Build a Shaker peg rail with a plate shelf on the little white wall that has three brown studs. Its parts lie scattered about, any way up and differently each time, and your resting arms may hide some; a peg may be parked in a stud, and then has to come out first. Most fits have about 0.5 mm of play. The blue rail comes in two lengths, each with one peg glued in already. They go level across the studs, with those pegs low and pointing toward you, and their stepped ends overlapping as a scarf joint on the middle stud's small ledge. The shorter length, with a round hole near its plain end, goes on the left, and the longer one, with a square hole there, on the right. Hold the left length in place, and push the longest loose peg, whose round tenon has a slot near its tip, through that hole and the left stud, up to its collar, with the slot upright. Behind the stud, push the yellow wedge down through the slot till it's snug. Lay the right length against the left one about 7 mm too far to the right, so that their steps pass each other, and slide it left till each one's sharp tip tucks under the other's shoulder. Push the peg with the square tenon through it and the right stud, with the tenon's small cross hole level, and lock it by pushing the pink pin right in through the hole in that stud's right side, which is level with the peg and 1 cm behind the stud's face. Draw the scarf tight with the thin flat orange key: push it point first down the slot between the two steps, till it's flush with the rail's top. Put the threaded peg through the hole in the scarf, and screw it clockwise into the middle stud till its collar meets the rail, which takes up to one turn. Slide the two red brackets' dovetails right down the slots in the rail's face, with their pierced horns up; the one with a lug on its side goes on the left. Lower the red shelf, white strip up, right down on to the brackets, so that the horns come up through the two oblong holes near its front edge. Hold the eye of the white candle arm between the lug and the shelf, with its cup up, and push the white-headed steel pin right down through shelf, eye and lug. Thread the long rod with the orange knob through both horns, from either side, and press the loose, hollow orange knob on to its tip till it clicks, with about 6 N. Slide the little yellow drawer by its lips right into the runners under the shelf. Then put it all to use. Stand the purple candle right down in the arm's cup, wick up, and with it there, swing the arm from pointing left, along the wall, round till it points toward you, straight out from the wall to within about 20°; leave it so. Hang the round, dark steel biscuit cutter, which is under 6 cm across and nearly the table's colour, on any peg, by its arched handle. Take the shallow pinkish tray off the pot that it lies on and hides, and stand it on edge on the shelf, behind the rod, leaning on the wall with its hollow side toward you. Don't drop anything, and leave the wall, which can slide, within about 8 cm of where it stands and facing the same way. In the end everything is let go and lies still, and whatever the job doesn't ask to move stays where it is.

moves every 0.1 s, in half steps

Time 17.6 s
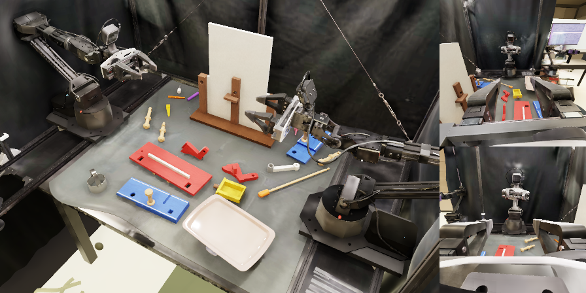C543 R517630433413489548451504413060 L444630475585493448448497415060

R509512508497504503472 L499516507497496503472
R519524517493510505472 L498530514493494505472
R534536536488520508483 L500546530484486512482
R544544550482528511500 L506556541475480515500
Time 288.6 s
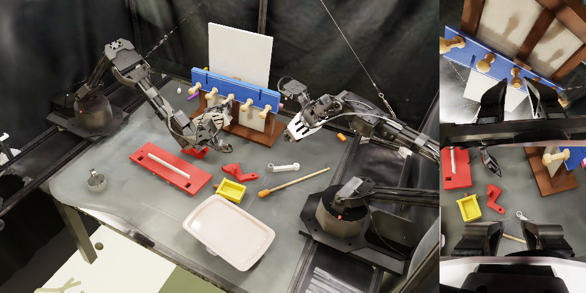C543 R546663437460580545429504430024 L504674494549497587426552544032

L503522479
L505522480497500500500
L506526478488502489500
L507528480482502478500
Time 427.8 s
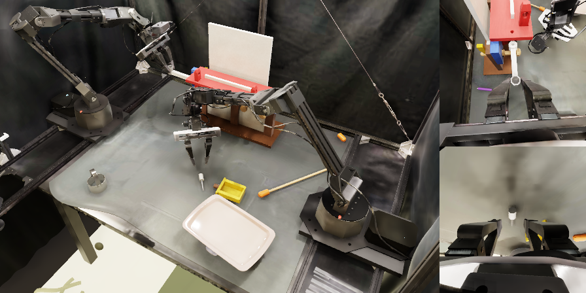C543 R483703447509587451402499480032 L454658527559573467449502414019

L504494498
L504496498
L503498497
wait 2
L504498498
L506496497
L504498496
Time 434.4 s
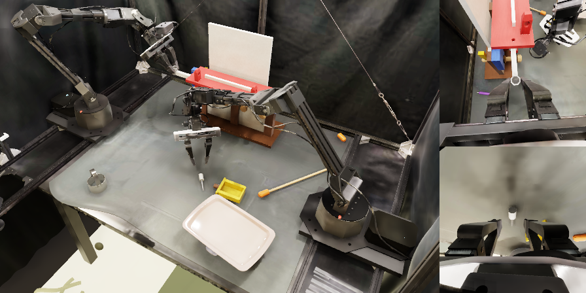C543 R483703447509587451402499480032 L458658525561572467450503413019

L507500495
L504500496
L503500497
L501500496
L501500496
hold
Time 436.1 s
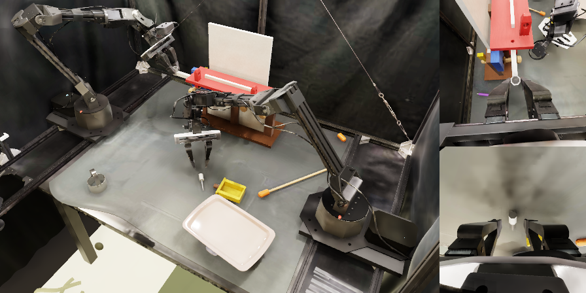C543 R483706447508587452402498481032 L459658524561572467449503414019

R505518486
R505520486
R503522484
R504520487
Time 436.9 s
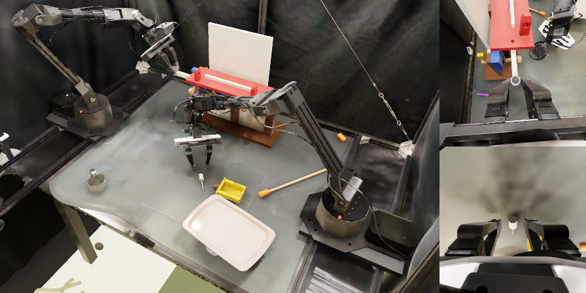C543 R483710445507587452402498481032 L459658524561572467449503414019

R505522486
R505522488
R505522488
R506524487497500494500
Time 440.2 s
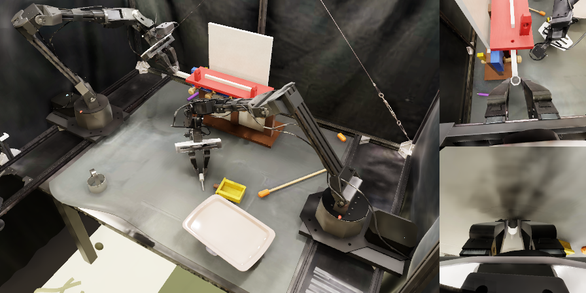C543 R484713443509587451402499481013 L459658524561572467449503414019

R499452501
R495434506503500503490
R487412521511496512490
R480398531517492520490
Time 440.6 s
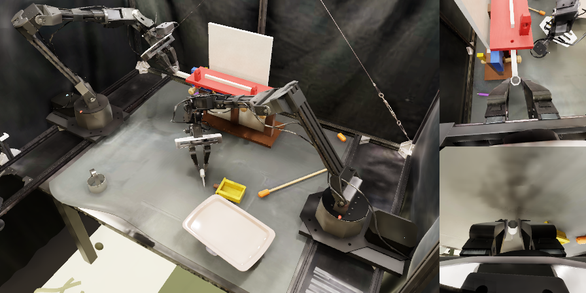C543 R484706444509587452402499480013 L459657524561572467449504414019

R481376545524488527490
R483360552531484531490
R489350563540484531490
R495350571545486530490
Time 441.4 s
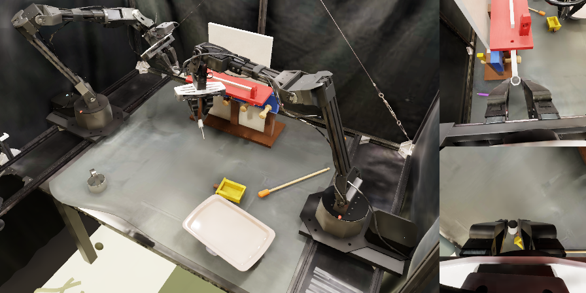C543 R483668465491600498408491462013 L459657524561572467449503414019

R519374617565506515490
R522374616565508515490
R525368609562510515490
R527360605560512517490
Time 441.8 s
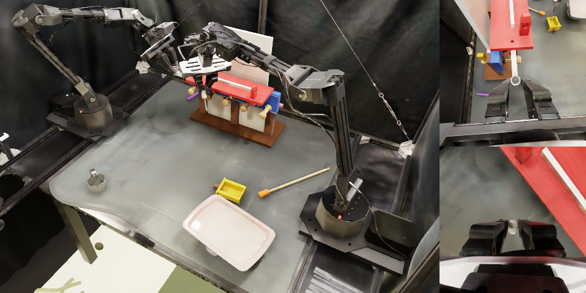C543 R486651483486594532407499463013 L459657524561572467449503414019

R526356596559512518490
R527352592559514518490
R523362585555514520490
R520374580553514518490
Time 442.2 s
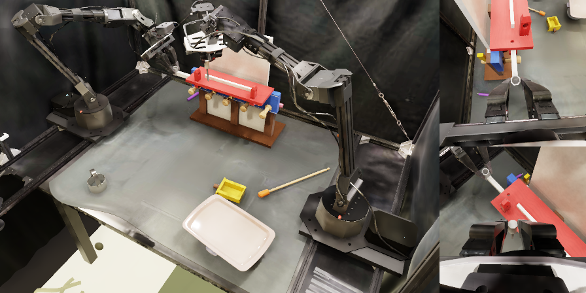C543 R488635496482581556405502468013 L459657524561572467449503414019

R507404576546510517490
R495426571542508516490
R477470571535506512490
R463508571529504507490
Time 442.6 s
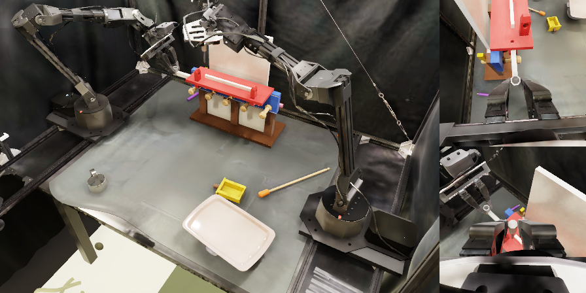C543 R485626508479563575404501472013 L459657524561572467449503414019

R459540560520502502490
R461548549514500499490
R475546531508500500490
R484544518
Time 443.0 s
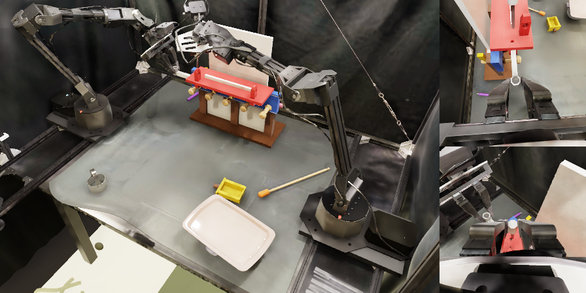C543 R479636515480558579404504473013 L459657524561572467449503414019

R495530512
R499524507
R500510506
R502496504
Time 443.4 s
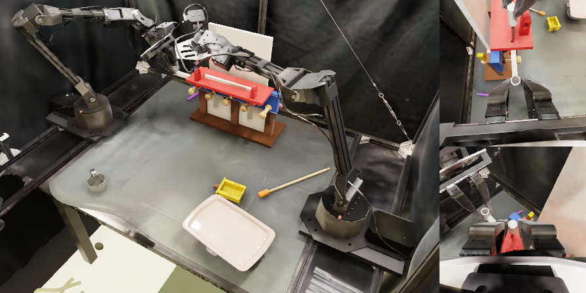C543 R478641516480558579404504473013 L459657524561572467449503414019

R502488504
R502488504
R502486504
R502486504
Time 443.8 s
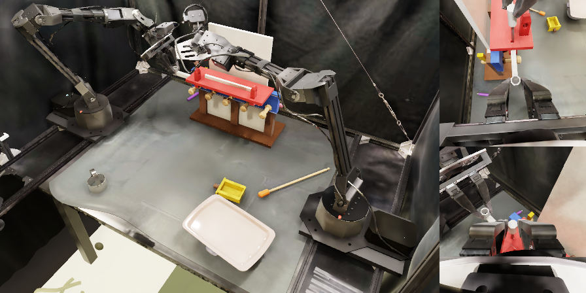C543 R478642516480558579404504473013 L459657524561572467449503414019

R503486503
R501488501
R501488501
R501490501
R501492501
R501492501
R501492501
R501492501
R501492501
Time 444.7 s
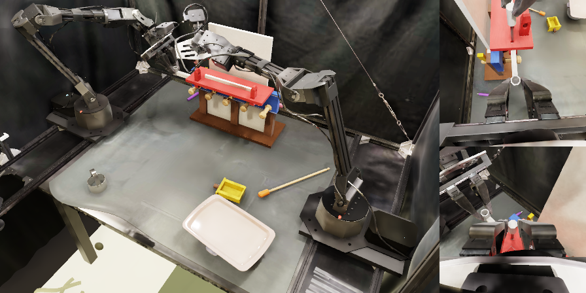C543 R478641516480557579404504473013 L459657524561572467449503414019

R501494501
R503496500
R503496500
hold
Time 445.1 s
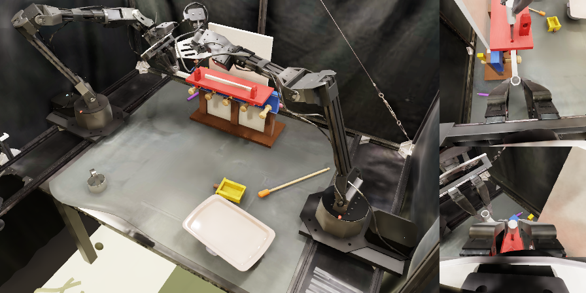C543 R478640516480557580404504473013 L459657524561572467449503414019

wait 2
R500506500
R499510501497500497490
R500512503
R499512501
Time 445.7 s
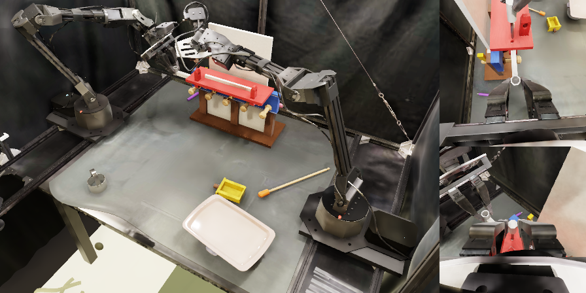C543 R478640516480557579404503473013 L459657524561572467449503414019

R497516503
R497516503
R497518503
R497520503
R497522503
R499524501
R500526503
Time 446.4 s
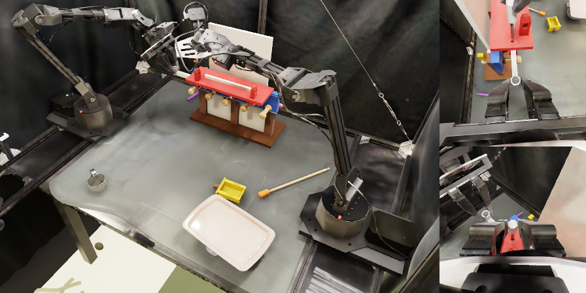C543 R478640516479557579404503473013 L459657524561572467449503414019

R499528501
R500530503
R501530501
R500530503
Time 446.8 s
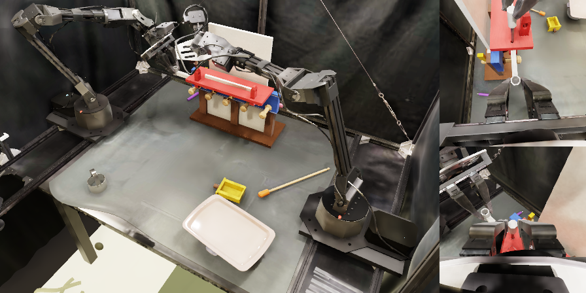C543 R478642516480557579404504473013 L459657524561572467449503414019

R501528501
R500528500
R500528500
R500524500
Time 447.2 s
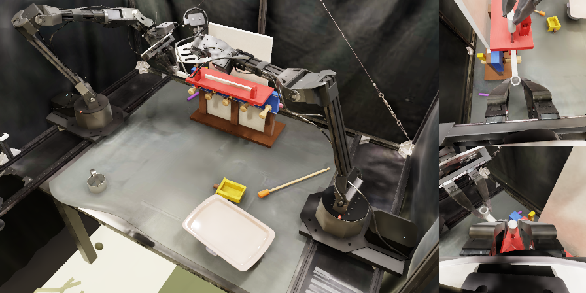C543 R478644516480557579404504473013 L459657524561572467449503414019

R500522500
R500520500
R500520500
R500520500
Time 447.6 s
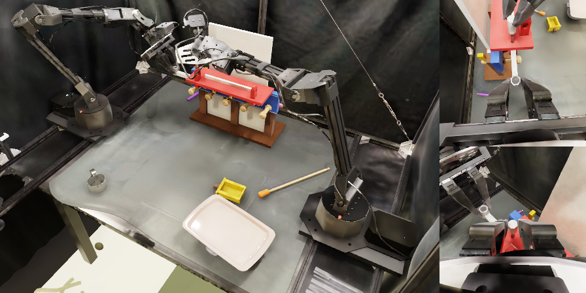C543 R478645516480557579404504473013 L459657524561572467449503414019

R500522500
R500520500
R501522501
R500520500
R500520500
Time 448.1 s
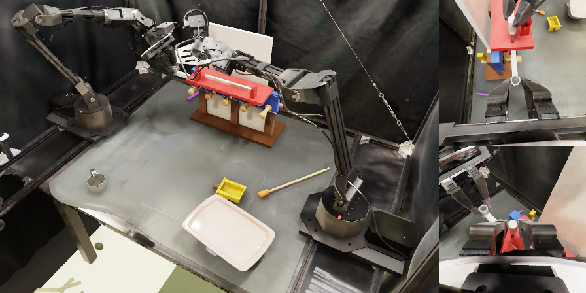C543 R478645516480557579404504473013 L459657524561572467449503414019

R500520500
R500518500
R500516500
R500512500
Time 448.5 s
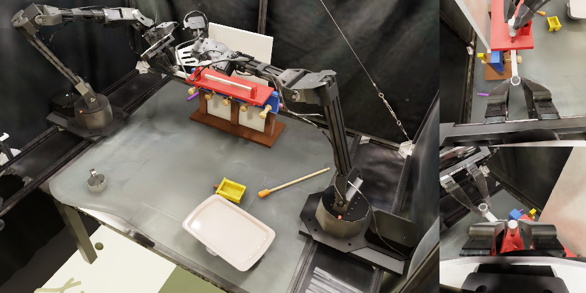C543 R478646516480557579404504473013 L459657524561572467449503414019

R500510500
R500508500
R500508500
R500506500
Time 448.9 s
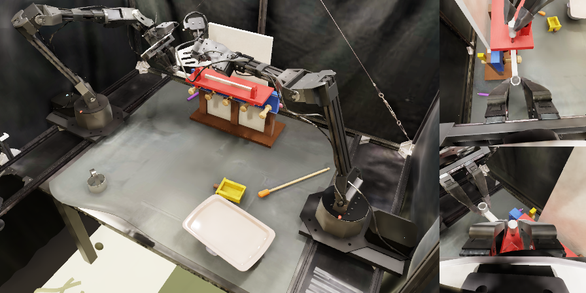C543 R478647516480558579404504473013 L459657524561572467449503414019

R500504500
hold
hold
hold
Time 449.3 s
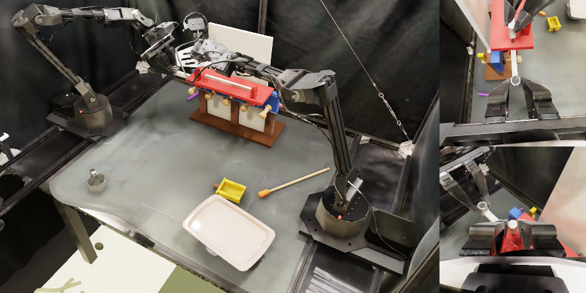C543 R478648516480558579404504473013 L459657524561572467449503414019

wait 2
R501500501500500500514
R501500501500500500512
R501500501500500500510
hold
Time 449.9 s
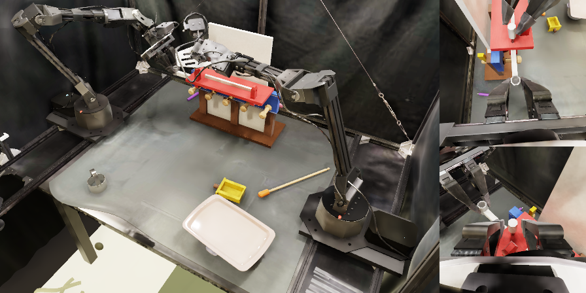C543 R478648516480558579404504473024 L459657524561572467449503414019

R500496497
R501494493
R502490489
R504482487
R502476483
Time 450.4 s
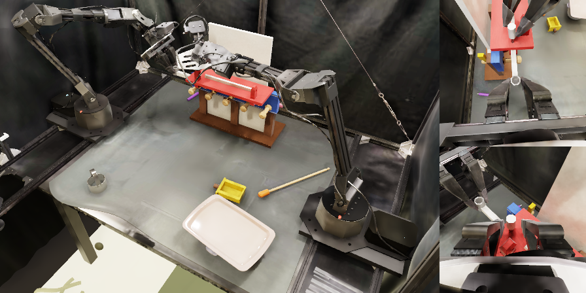C543 R479650516482560578404505473024 L459657524561572467449503414019

R499468480
R500462476
R499456472
R499462477
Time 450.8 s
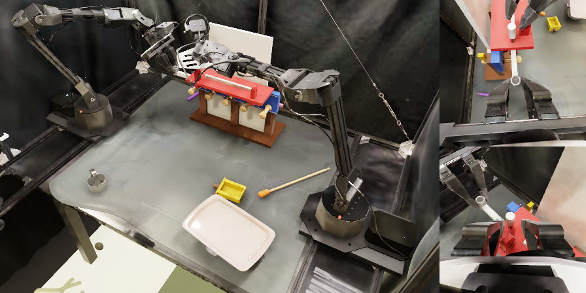C543 R480648513482560578404505473024 L459657524561572467449503414019

R498468485
R498474490
R498476493
R497476492
R498476493
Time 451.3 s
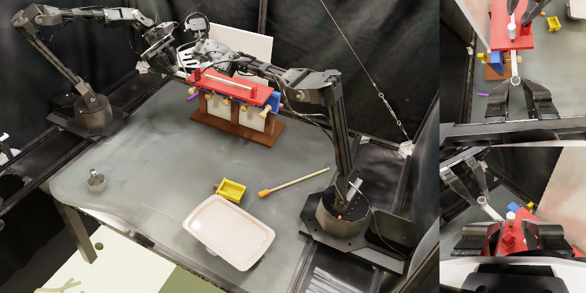C543 R480647513482559578404505473024 L459657524561572467449503414019

R498480493
R497490494
R497496497
hold
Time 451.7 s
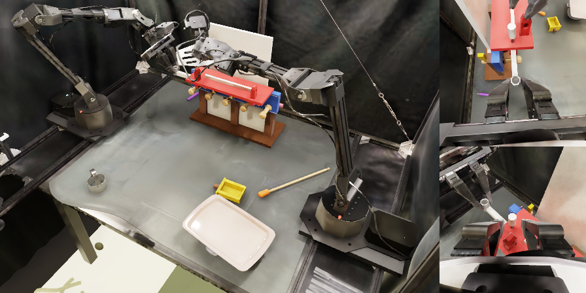C543 R480644512480558579404504473024 L459657524561572467449503414019

hold
hold
R500488503499494499475
R497476506497486497475
